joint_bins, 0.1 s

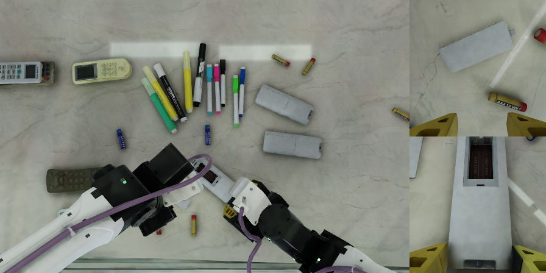R joints 55 83 13 29 3 4, 186 -59 15, 47 58 -67, 77 -64 -1, 44. L joints -48 90 56 -54 2 13, 174 104 60, -2 -6 -100, -87 -50 5, 34. Camera 151 -1 847, 20 1 -98, 0 -100 -1

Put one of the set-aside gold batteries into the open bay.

128 128 128 128 128 128 93 129 132 132 122 134 91 93
